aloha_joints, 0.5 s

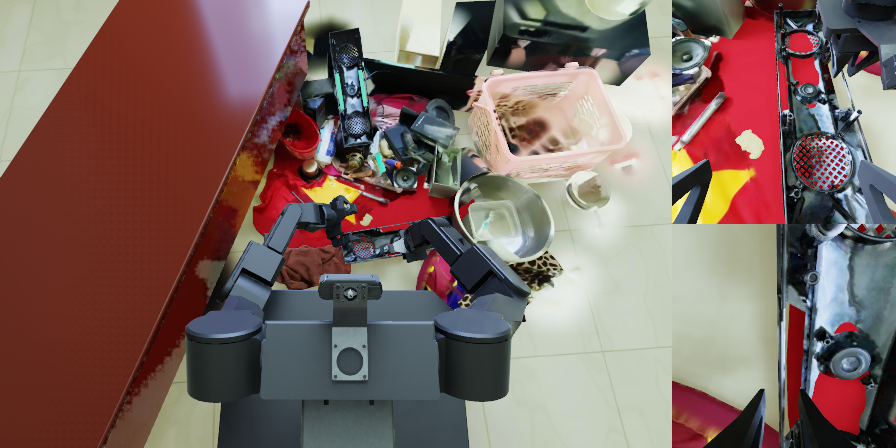R joints -26 28 51 -66 10 63 32, 344 -215 49, -2 7 -100, 98 19 0, 22. L joints 25 -6 -29 58 -3 -58 -16, 413 -41 139, 10 -77 -63, -99 -13 0, 99. Camera -29 22 1368, 34 -1 -94, -1 -100 0
[0.435, -0.112, -0.513, 1.019, -0.045, -1.021, -0.282, 0.99, -0.459, 0.492, 0.898, -1.155, 0.169, 1.095, 0.556, 0.22]

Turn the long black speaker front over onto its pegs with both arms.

[0.435, -0.112, -0.513, 1.019, -0.045, -1.021, -0.282, 0.99, -0.459, 0.491, 0.900, -1.149, 0.171, 1.094, 0.554, 0.00]
